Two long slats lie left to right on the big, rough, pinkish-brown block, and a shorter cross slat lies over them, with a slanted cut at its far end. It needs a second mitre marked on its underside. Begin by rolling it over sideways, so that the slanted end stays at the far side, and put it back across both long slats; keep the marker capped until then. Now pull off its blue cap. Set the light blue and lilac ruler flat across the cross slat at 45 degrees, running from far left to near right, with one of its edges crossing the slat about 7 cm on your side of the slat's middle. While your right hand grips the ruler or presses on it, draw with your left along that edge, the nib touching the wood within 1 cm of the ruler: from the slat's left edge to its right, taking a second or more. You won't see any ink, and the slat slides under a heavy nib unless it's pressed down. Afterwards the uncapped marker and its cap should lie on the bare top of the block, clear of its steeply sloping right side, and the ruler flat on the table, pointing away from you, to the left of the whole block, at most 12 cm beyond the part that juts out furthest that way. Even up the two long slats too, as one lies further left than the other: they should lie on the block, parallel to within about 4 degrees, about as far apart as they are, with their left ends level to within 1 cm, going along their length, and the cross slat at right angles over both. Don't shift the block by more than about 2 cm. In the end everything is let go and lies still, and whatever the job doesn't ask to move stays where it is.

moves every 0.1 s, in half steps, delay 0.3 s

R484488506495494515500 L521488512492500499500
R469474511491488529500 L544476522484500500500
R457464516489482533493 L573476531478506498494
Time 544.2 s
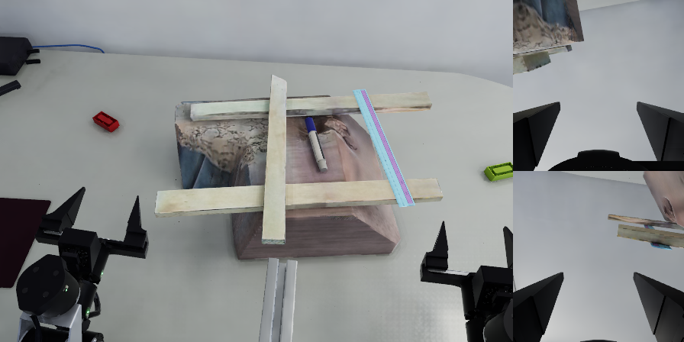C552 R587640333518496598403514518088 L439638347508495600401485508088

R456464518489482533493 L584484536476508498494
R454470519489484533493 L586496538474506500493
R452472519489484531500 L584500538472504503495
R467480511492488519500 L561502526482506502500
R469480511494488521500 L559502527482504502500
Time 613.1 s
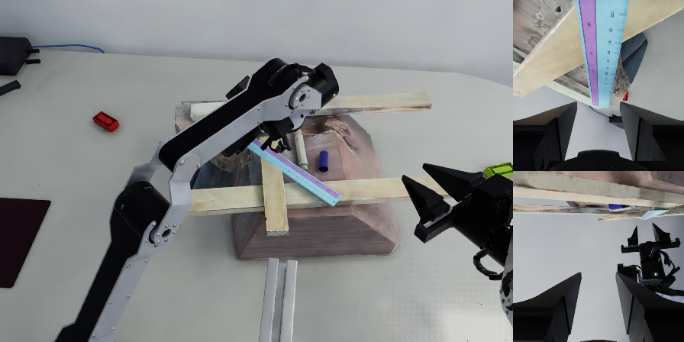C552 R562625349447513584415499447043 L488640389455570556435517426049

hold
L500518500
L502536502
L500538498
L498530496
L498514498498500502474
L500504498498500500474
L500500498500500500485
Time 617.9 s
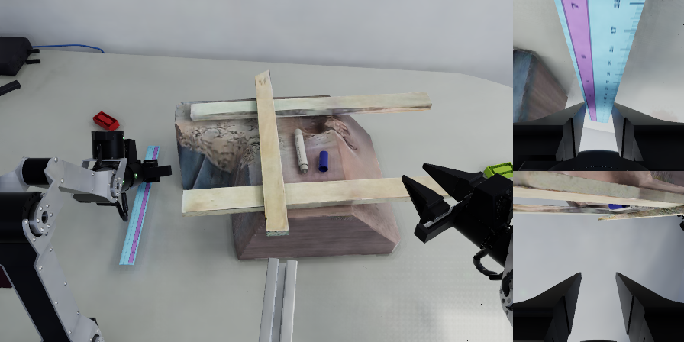C552 R562625349447512584415500447043 L437685397512569571401516500029

L502516498
L502514498
L502516500
L502516500
L502512498500502498516
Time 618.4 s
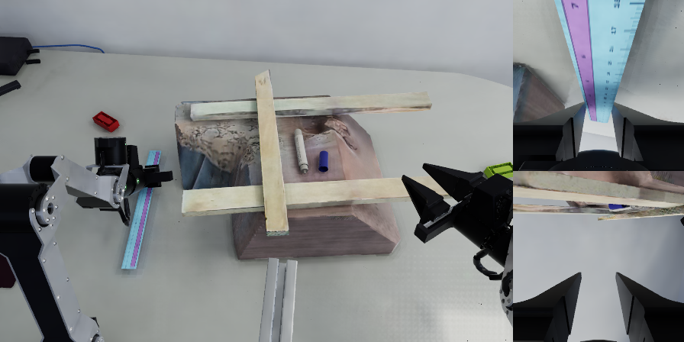C552 R562625349447512584415500447043 L437689397512569571401516500029

L502506498500502500516
L502502498500502500511
hold
hold
hold
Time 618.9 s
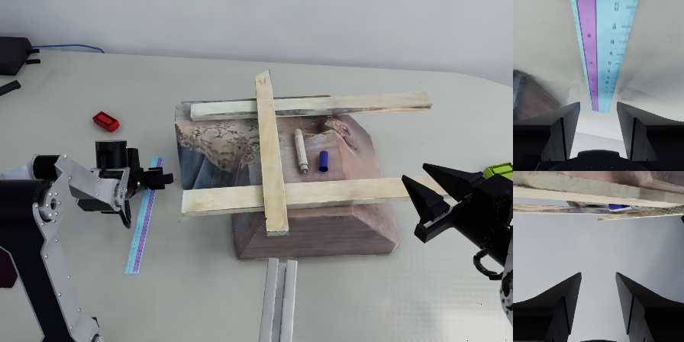C552 R562625349447512584415500447043 L437691397512569571401516501043

hold
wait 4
L488458499
L476412500
L466378497
L463366495508498499500
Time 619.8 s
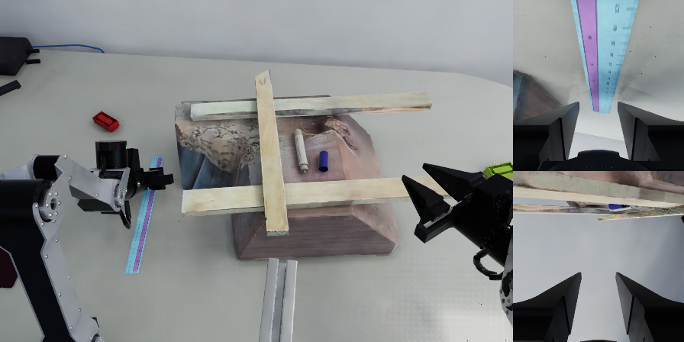C552 R562625349447512584415500447043 L437691395513571569401517502044

L469402489
L475432488
L487468493
L494486497
L498496500
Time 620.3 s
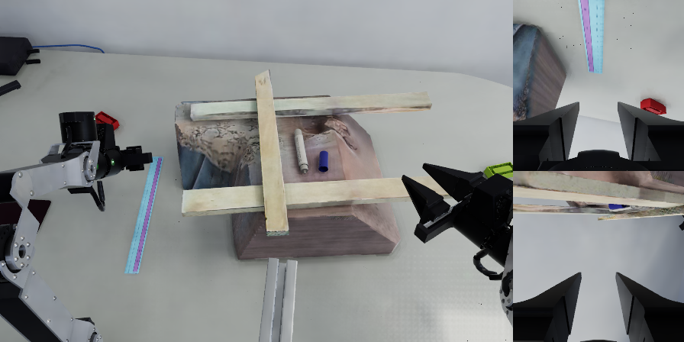C552 R562625349447512584415500447043 L430669393513569571401517502044

hold
hold
hold
hold
hold
hold
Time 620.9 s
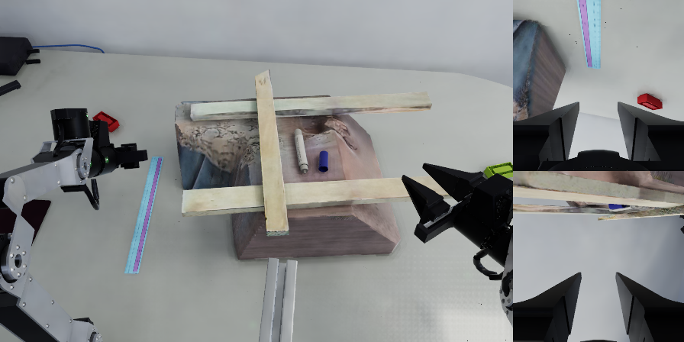C552 R562625349447512584415500447043 L429667392513569571401517501044

hold
hold
hold
hold
hold
